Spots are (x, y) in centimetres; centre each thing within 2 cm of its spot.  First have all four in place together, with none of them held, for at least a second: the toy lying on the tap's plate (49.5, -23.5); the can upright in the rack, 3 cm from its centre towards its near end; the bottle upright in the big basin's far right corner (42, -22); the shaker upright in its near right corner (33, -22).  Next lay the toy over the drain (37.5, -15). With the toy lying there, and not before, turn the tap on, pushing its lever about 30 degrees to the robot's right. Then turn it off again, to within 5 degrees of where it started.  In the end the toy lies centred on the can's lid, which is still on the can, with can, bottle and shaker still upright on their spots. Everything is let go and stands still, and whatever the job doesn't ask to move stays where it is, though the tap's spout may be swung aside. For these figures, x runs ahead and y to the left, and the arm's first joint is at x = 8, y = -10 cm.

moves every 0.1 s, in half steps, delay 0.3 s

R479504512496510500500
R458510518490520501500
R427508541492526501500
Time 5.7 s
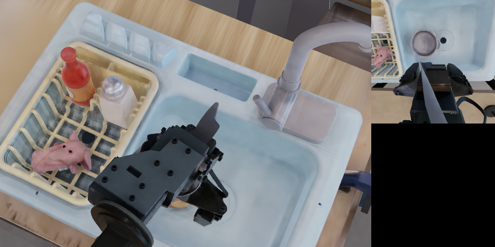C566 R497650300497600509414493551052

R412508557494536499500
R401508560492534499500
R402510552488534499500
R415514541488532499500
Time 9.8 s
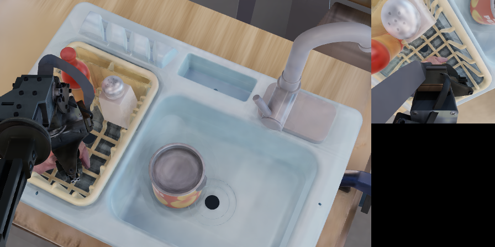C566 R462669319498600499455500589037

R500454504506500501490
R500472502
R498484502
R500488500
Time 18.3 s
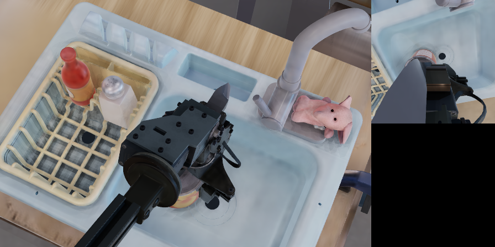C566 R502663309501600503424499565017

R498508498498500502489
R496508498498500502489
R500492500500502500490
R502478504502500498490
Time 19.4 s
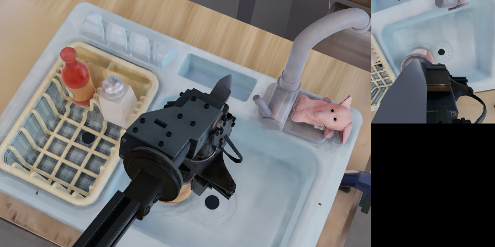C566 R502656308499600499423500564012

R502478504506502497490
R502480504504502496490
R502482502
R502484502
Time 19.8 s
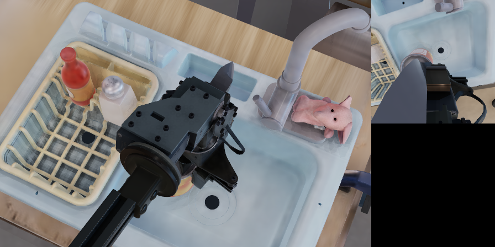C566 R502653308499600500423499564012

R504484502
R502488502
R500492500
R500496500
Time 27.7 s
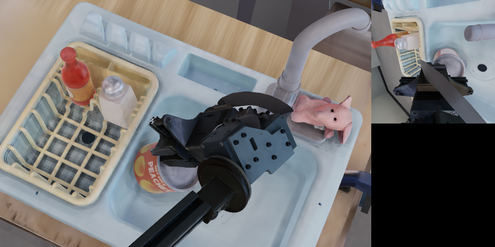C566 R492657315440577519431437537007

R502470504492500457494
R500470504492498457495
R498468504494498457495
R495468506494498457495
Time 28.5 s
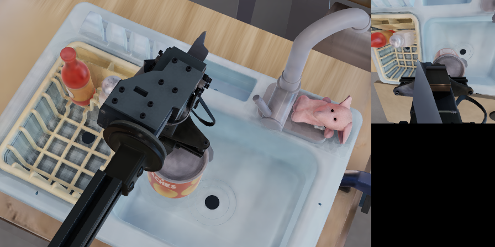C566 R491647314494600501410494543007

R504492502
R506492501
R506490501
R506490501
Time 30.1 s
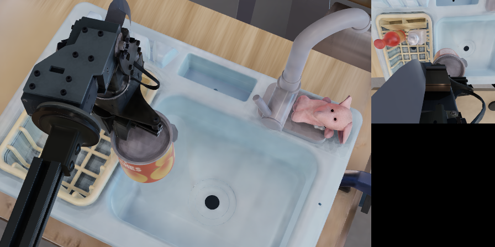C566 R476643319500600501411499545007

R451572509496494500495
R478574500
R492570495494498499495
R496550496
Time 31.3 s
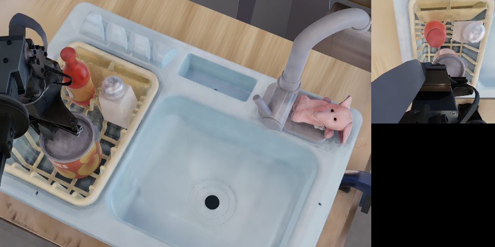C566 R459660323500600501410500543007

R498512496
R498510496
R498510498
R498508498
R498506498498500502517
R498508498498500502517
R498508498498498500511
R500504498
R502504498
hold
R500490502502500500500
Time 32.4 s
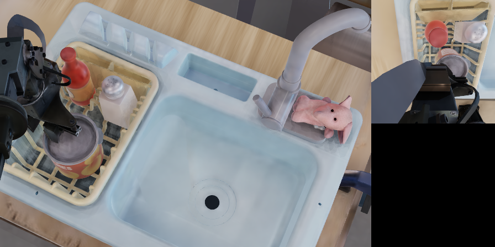C566 R459661324500600502409499542022

R501478506506502501500
R502454504
R500432504
R508402517504500500500
R519378530
R530400555508500501514
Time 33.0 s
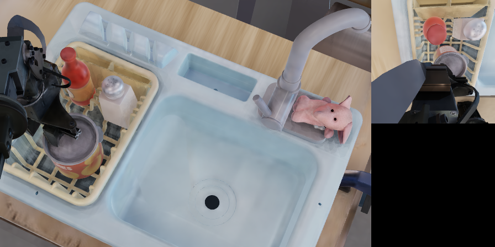C566 R459658322501600497409502542022

R538430574508502501514
R537468568504502500514
R530488557504502498508
R519504532502502498500
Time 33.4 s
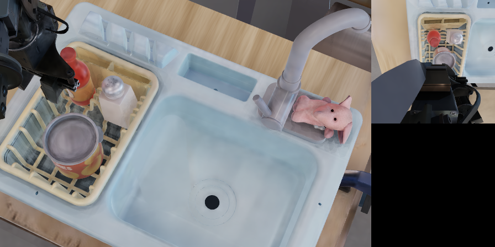C566 R463639331501600499409501542035

R509516513502500500500
R506506503
R504492502
R504486502
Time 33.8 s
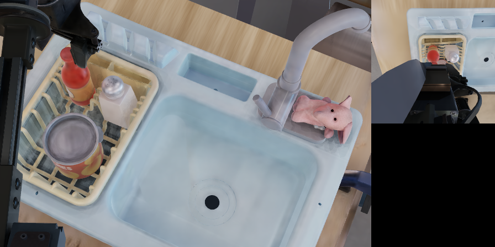C566 R466641339501600498410501543042

R502486502
R504488502
R502488502
R502488500
R502490502
R500496502
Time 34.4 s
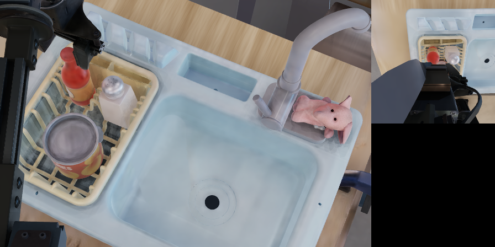C566 R467642339501600498410501543042

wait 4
R496514500502498500500
R488534499502494500500
R490534495
R494530495
R496522498
R496518498
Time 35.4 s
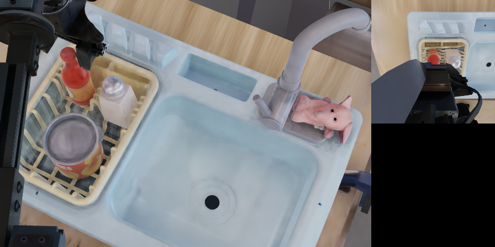C566 R467646339501600501409500542042

R496512498500500500460
R496506498500500500460
R496502498498500500474
R496502498498500500485
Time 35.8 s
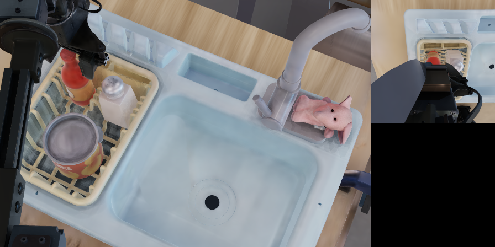C566 R467649339501600501409500542022

R496502498498500500485
R496502498498500500485
R496494500500500500490
R498486504502498500490
R498468504
R498454500
R500462504
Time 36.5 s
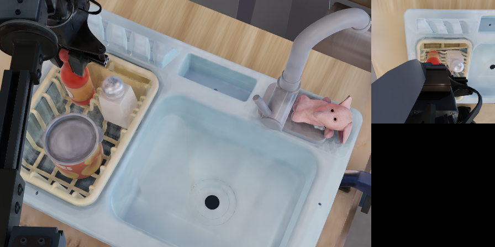C566 R467649339501600501409500542016

R497478506500500500490
R500490502
R500496502
hold
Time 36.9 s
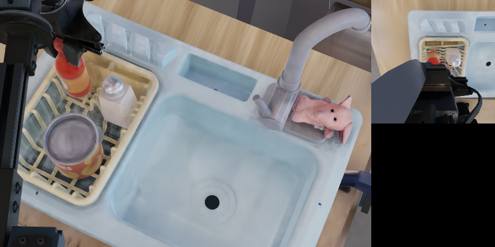C566 R466642339501600501409500542016

hold
R486486480498502500490
R474472461
R496464443500502500490
R525468430
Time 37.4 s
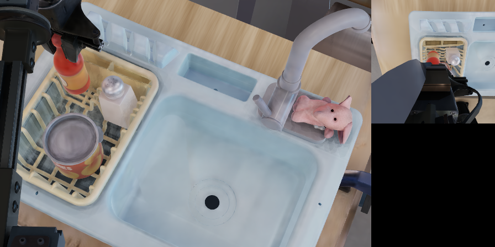C566 R466641339501600501409500542016

R566484430
R598494432
R613504439
R618508448
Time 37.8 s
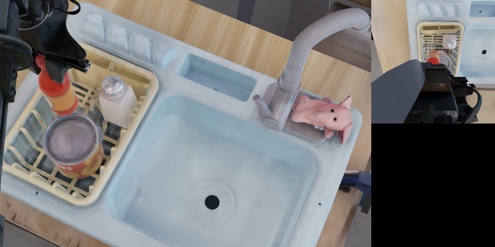C566 R468635326501600500408501540016

R623516463
R625520475500506500490
R625522477
R625530477498506502490
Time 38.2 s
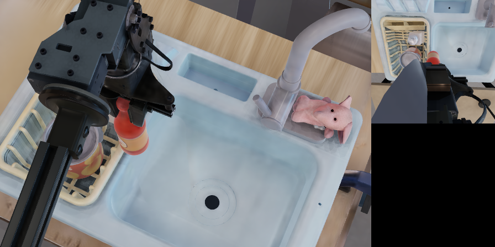C566 R491637316501600501408501540016

R621528479498506500490
R615528480498506500490
R580548482498506502490
R548566485498504504490
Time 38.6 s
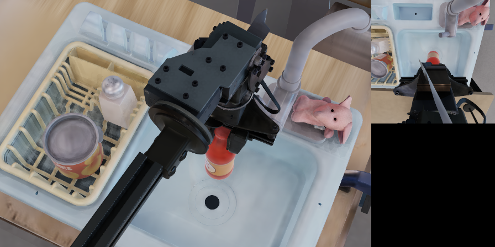C566 R515642312501600499409501540016

R519556490
R507544493
R500532498
R500528498
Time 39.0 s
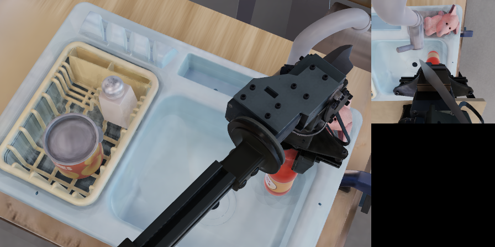C566 R527651310501600499410501543016

R500518498
R500510496
R500506498
R500504500
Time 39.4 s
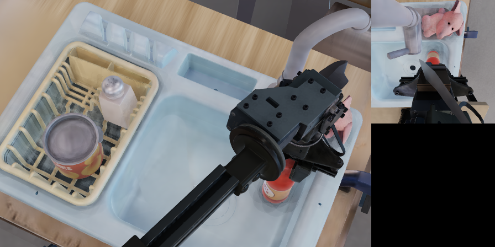C566 R527655310501600498409501542016

R502504498
R502506498
R500504498
hold
hold
R500502500500500500526
R500502498500500500526
R500502500500500500519
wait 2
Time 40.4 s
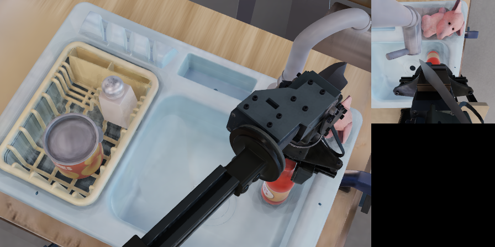C566 R527656310500600498409501542039

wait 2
R502486502
R504474504504500496500
R502456502
R502438500
R479428510
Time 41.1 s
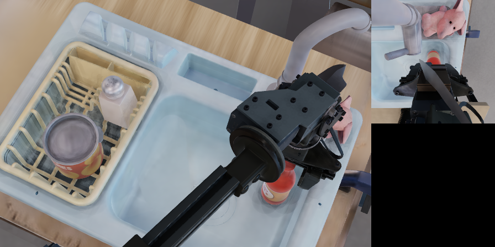C566 R527655310500600498409501542040

R456430517
R419460526500500498500
R387486538
R380490552502494498505
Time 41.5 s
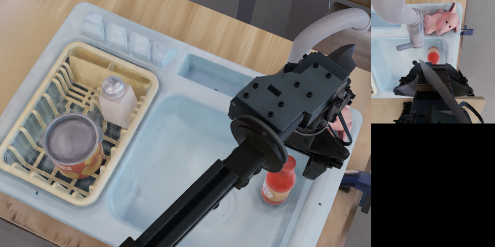C566 R524644310500600498410501543040

R387486561504492498505
R389492565504490500506
R387500565502490504500
R401502558502492502505
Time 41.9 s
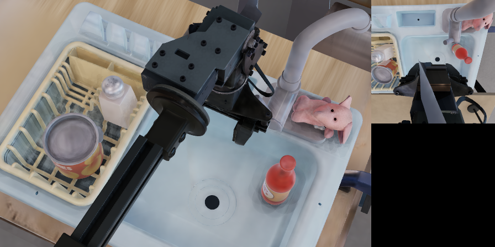C566 R500641321501600499410501543045

R417506548502494502500
R436520532498494502500
R454530519
R473532509
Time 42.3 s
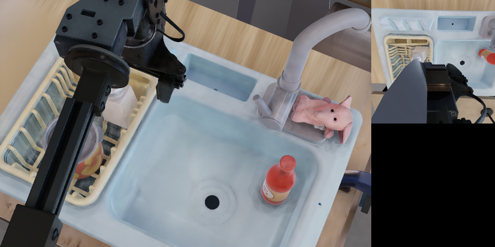C566 R484642331500600501408500540050

R487528505
R494518499
R494508499
R494502499
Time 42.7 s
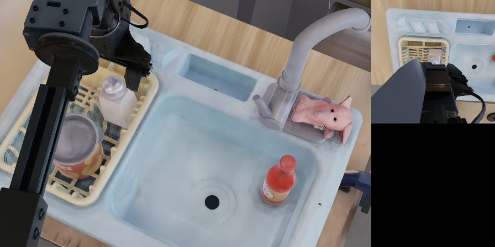C566 R478647334500600501407499537050

R494502499
R496500500
R496500500
R496502498
hold
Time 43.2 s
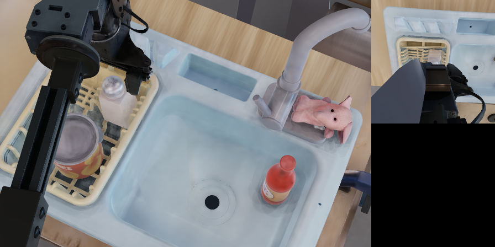C566 R478648334500600500407500538050

hold
hold
hold
R500518500500492500500
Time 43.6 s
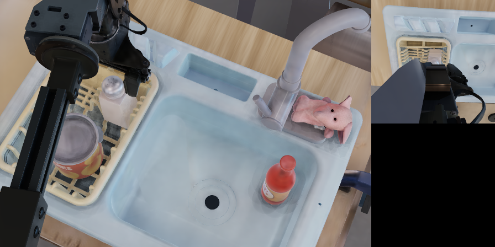C566 R478648334499600500407500538050

R498538500500482500500
R498542498498486502500
R498536498
R500530498
R500524498
R500514498500498500460
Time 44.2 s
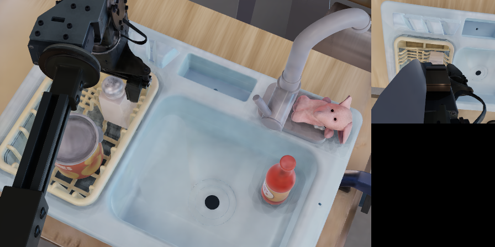C566 R478655334499600501405499533050

R500506498500498500460
R500502498500498500465
R500504500498498500471
R500502500500498500471
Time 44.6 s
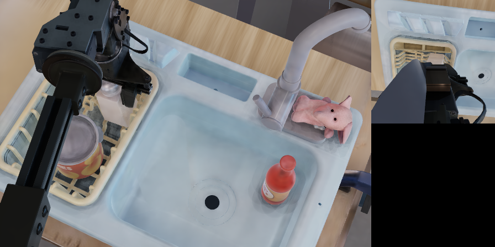C566 R478658334499600501406499533030

R500502498500498500471
R502490502502498498490
R501478506
R500464504
R500452500
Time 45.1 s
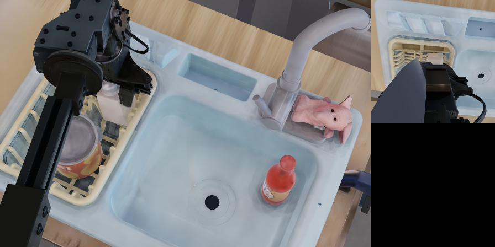C566 R478658334499600501405499532030

R502446504
R502444504
R502456502
R502464502
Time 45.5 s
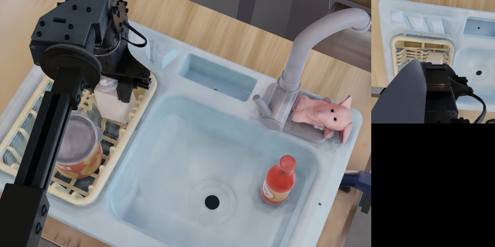C566 R478652334499600499405499532030

R502478500
R502488500
R500490500
R500490500
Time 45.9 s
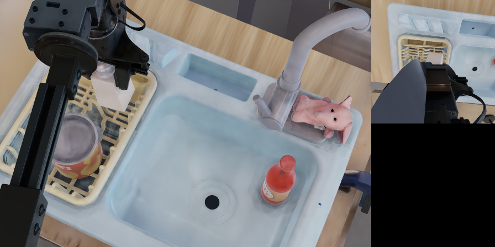C566 R478646334499600500405499532030

R500492500
R500490500
R502492500
R500496500
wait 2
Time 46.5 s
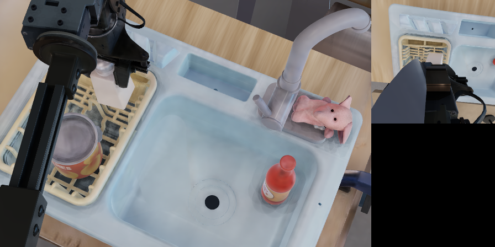C566 R478646334499600500405499532030

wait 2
R523498476
R545498452496502502490
R568500431498512502490
R585508416502520502490
R586516408504526504490
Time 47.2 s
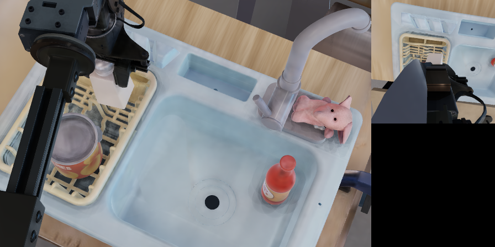C566 R482644329499600501405499530030

R582522406504532504490
R580528404502534504490
R578528404501532506490
R576530409503532506490
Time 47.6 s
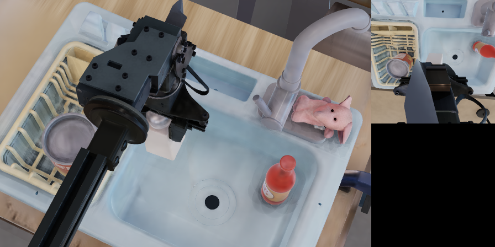C566 R497646314498600502410497543030

R574532411502534504490
R551548435500524504490
R532562459500516504490
R512558479499508506490
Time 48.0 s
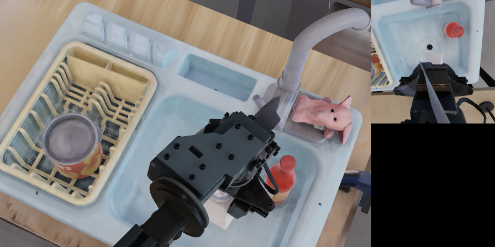C566 R514652294496600505421494561030

R501550492
R499538494
R496530496
R498522496
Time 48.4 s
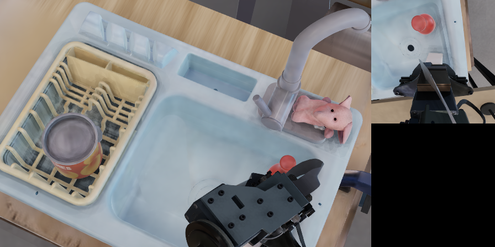C566 R517660291496600506424493564030

R498514496
R498508498
R498508498
R498510496
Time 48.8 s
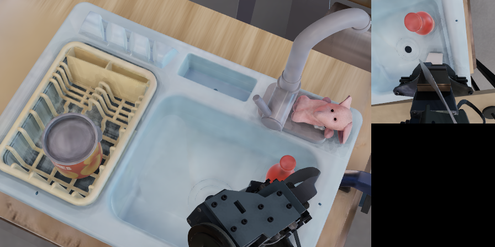C566 R517663291495600505424493564030

R498508498
R498508498
R500506496
R500506498
R498506498
R500504498
R500504500498500500514
R498502500498500500512
R498502498500500500509
R502494502
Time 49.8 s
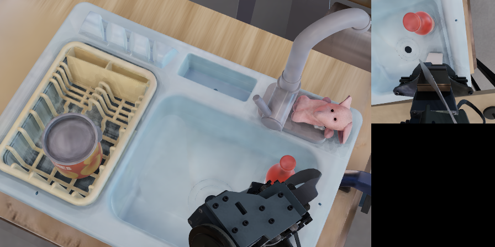C566 R517663291495600506424492565031

R502496502
R500496500
R504486502
R507478507502498496500
R506458505
R502438504
R511436509504508498500
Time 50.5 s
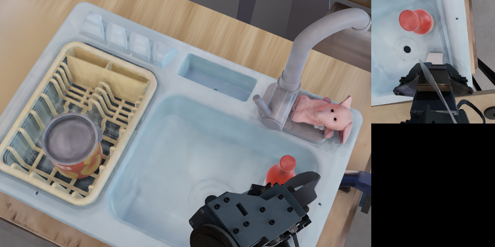C566 R516665291493600505424492565040

R519444514502516498500
R532458517498532496500
R546468521496544496500
R548478523496546498508
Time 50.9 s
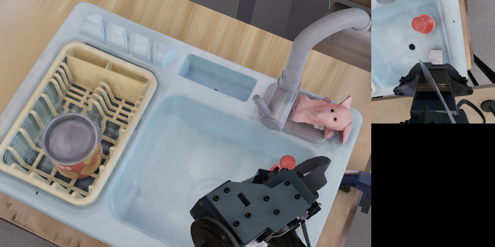C566 R518652293495600507430492571040

R549480527498546498508
R542480537500544500507
R538484542498544500500
R535490554498542498500
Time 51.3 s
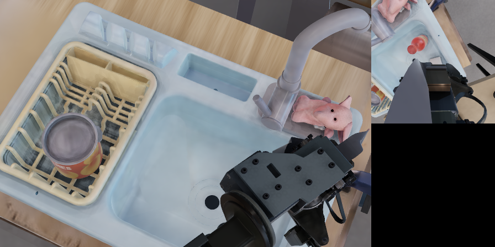C566 R526648297497600507454493588047

R536494562498538498500
R528500581498534500500
R524508595498534500500
R517512586498528500500
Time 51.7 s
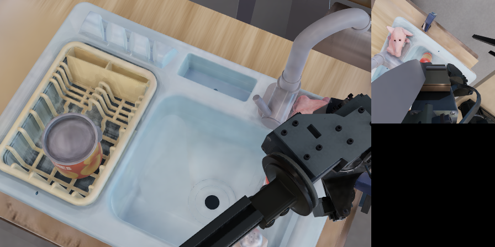C566 R535645309500600507490493599050

R511514571498520500500
R507508547498514500500
R505506531498508500500
R503504514
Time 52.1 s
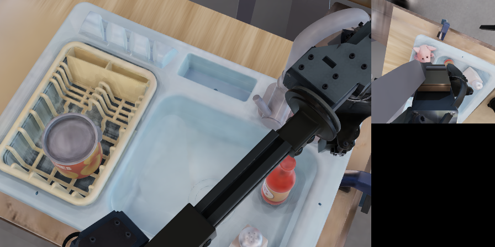C566 R538646323500600507509493599050

R500500504
hold
hold
hold
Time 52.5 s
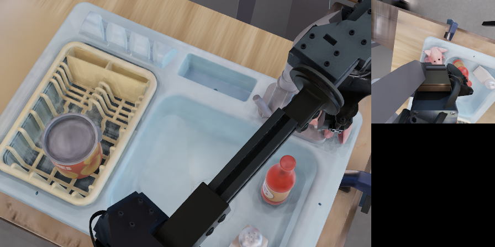C566 R539647327500600506513494599050

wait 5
R498520500
R500544500
R498550500
R498544500
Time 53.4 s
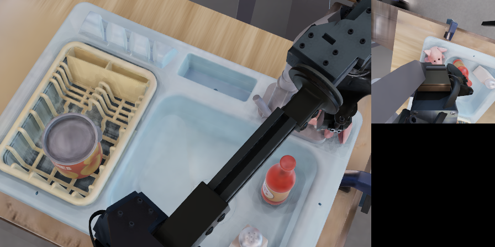C566 R539648327501600506513494599050

R498530500
R498522500
R500512500500500498460
R498504502500500500460
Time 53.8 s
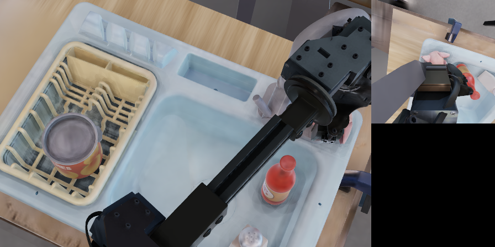C566 R539657327500600505513495599050

R500502500500500500465
R500502500500500500464
R500502500502500500464
R500494502
